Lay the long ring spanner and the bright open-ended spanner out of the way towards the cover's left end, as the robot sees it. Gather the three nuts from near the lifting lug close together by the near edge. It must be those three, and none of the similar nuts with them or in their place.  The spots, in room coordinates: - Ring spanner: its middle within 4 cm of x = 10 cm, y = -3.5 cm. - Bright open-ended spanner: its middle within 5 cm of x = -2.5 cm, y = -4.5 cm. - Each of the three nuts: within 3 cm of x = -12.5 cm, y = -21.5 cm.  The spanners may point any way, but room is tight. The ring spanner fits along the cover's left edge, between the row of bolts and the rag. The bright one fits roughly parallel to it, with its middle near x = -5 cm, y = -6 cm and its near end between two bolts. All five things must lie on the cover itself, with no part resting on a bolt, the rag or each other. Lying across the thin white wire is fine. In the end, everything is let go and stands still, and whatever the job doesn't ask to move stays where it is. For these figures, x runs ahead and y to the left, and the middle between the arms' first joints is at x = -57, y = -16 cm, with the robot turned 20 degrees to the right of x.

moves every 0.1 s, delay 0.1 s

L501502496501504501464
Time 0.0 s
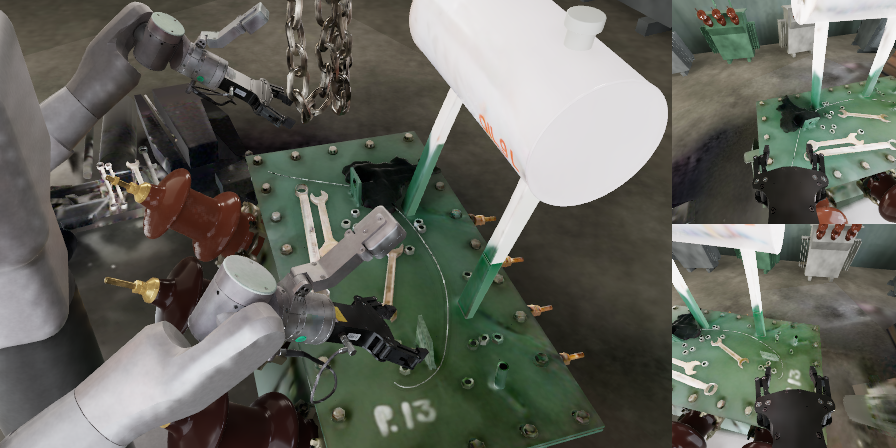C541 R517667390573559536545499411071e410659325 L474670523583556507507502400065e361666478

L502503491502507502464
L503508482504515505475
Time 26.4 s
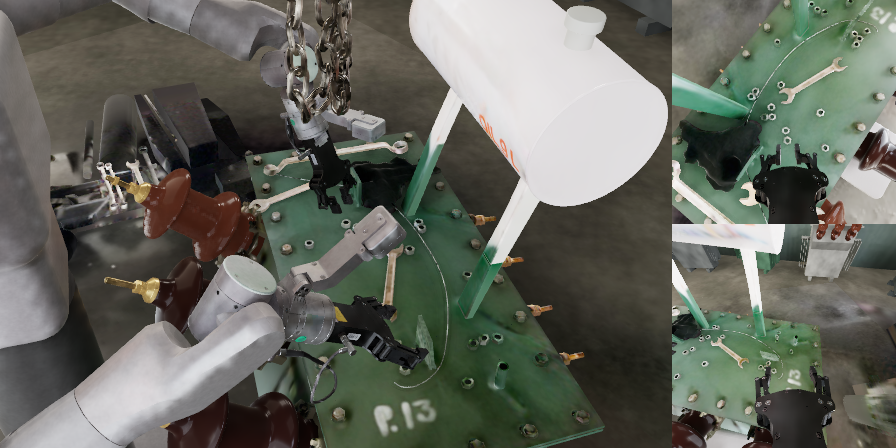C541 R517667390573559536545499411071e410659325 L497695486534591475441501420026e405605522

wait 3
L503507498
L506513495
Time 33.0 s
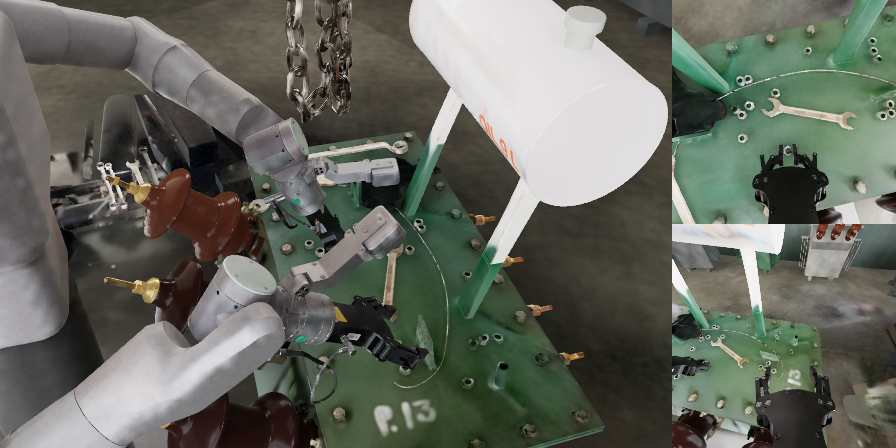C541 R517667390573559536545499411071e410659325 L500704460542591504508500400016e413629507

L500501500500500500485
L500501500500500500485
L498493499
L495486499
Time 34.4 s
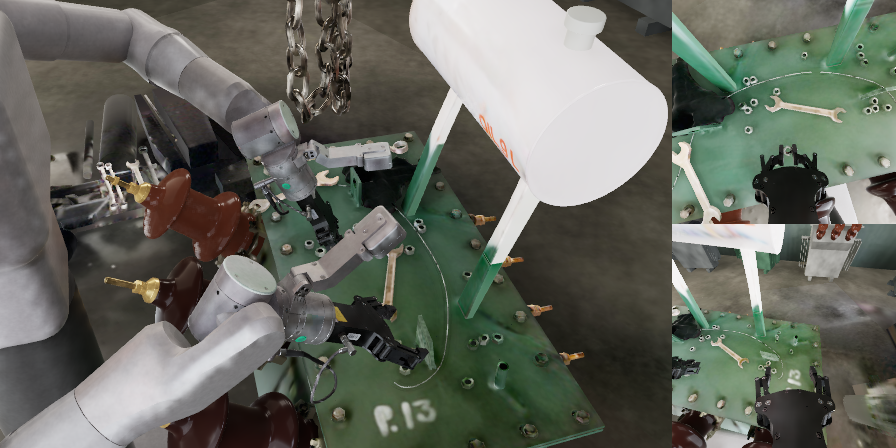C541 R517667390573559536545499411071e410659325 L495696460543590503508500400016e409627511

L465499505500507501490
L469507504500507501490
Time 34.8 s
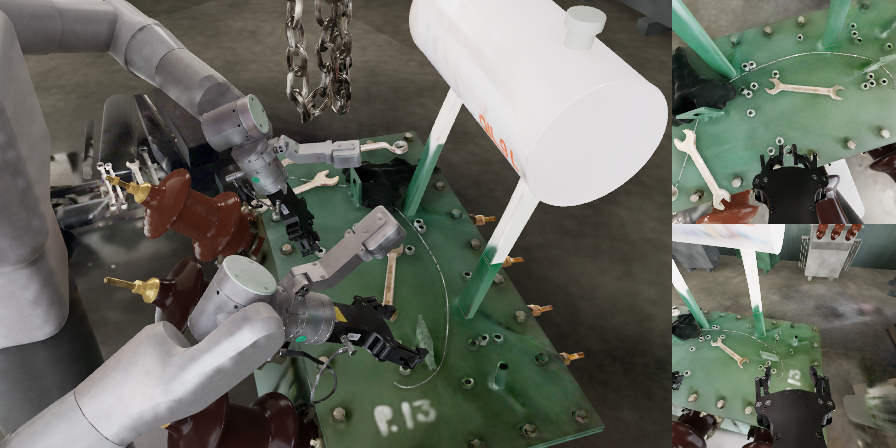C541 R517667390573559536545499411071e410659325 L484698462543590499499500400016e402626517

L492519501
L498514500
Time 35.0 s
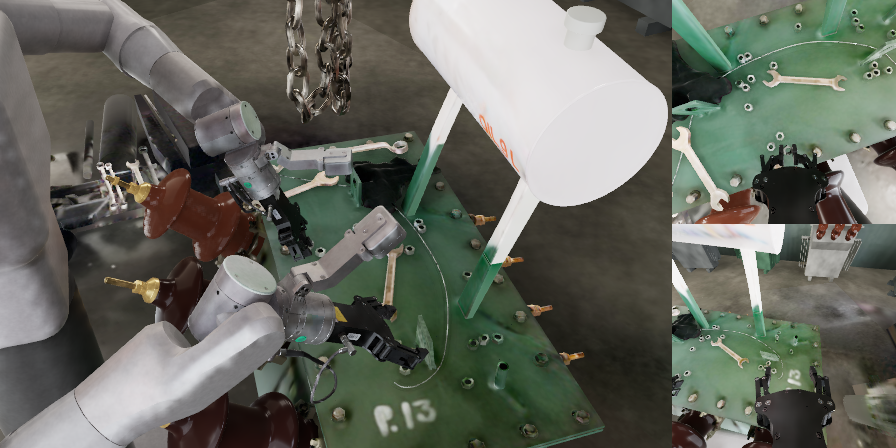C541 R517667390573559536545499411071e410659325 L482701462542591499498500400016e400627517

L499511499
L500506499500500500514
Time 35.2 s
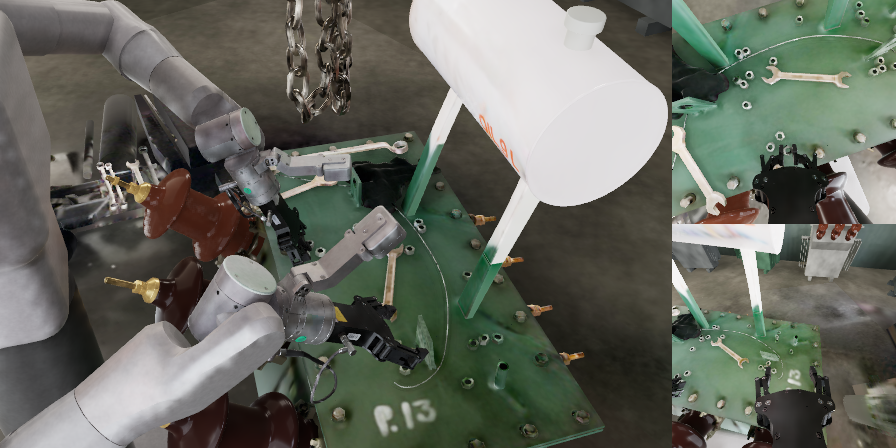C541 R517667390573559536545499411071e410659325 L482703462542591499498500400016e400627517

L500503499500500500511
L500501500500500500509
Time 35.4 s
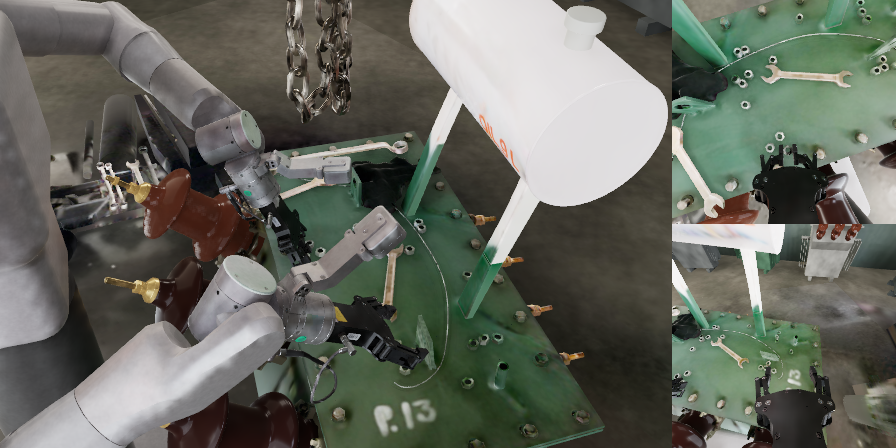C541 R517667390573559536545499411071e410659325 L482704462542591499498500400025e400627517

hold
hold
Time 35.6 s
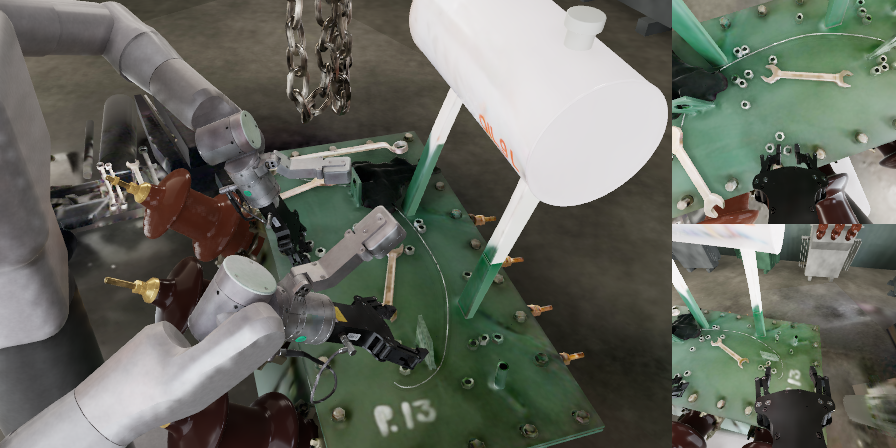C541 R517667390573559536545499411071e410659325 L482704462542591499498500400026e400627517

hold
L500493500
L500486500
L493471500
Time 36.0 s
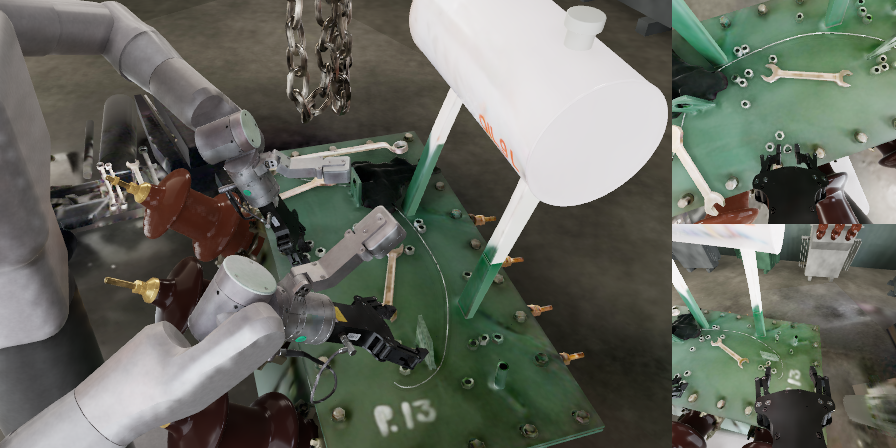C541 R517667390573559536545499411071e410659325 L481702462541591499498500400026e400626518

L486461500
L487467500500501499525
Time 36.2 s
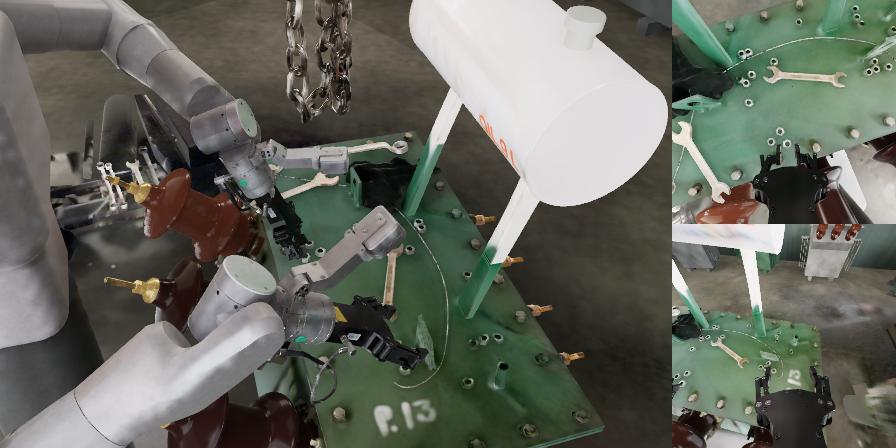C541 R517667390573559536545499411071e410659325 L478695462541591500499500400026e399624519

L490477500500501498525
L494489501500500499517
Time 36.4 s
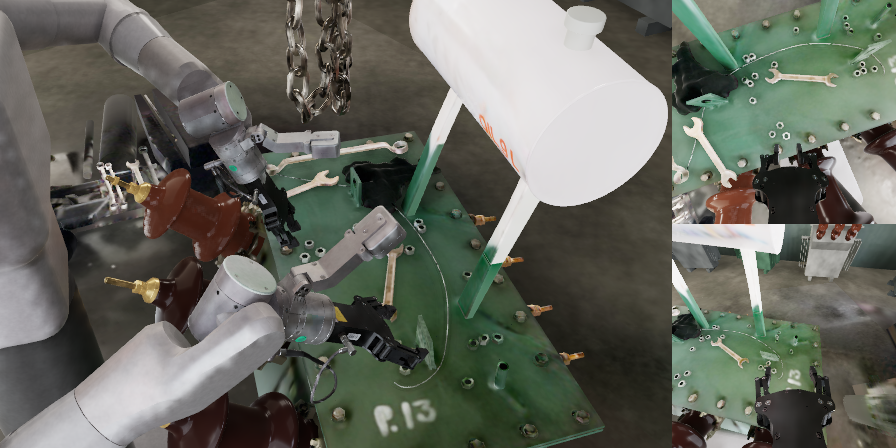C541 R517667390573559536545499411071e410659325 L476690462542591499498500400049e397622521

L498495500
hold
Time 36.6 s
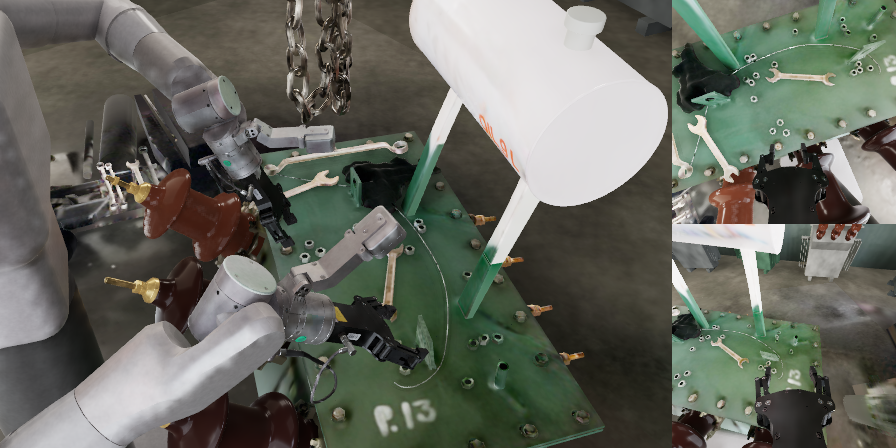C541 R517667390573559536545499411071e410659325 L476690462542591499498500400050e396622521

hold
hold
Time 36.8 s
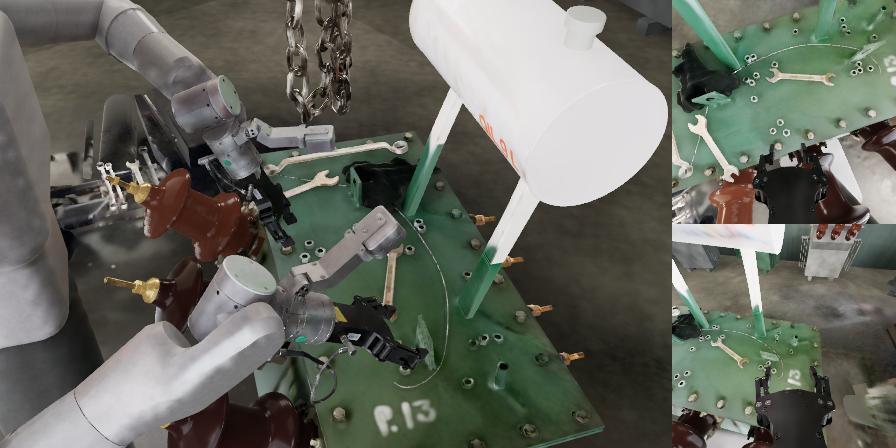C541 R517667390573559536545499411071e410659325 L475690462542591499498500400050e396622521

hold
hold
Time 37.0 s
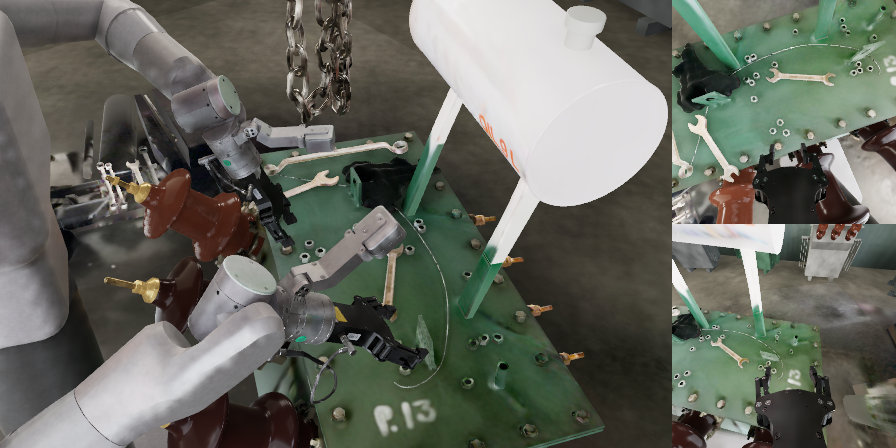C541 R517667390573559536545499411071e410659325 L476689462542591499498500400050e396622521

hold
hold
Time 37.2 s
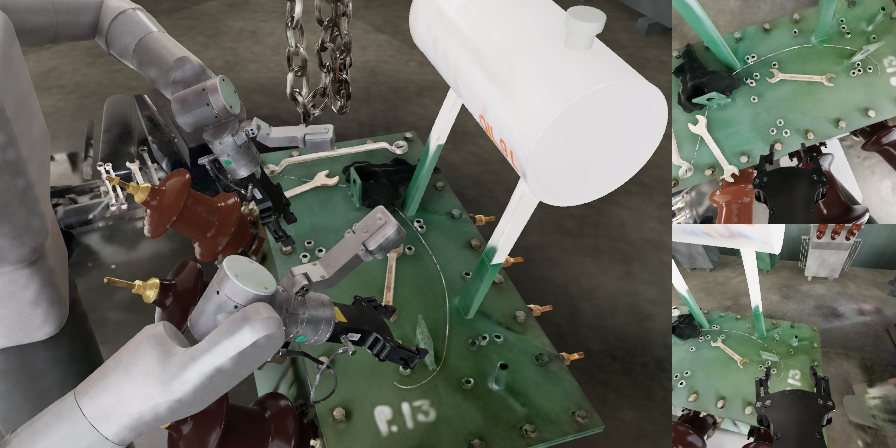C541 R517667390573559536545499411071e410659325 L476689462542591499498500400050e396622521

hold
hold
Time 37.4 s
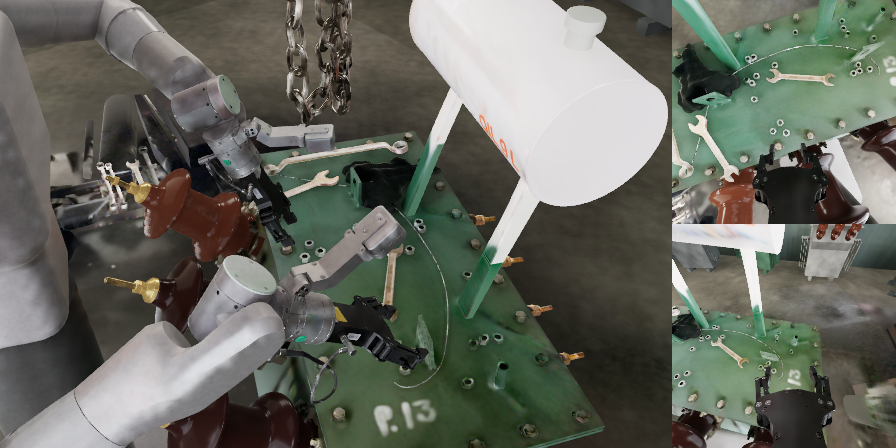C541 R517667390573559536545499411071e410659325 L476689462542591499498500400050e396622521

hold
hold
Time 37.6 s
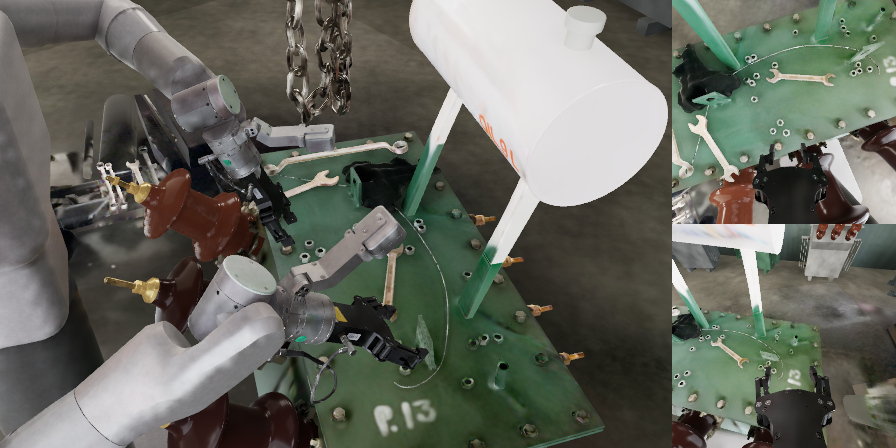C541 R517667390573559536545499411071e410659325 L476689462542591499498500400050e396622521

hold
hold
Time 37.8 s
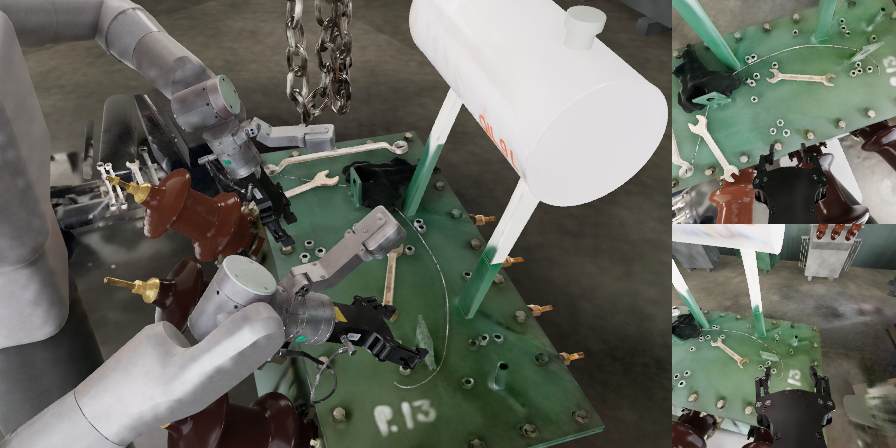C541 R517667390573559536545499411071e410659325 L476689462542591499498500400050e396622521

done
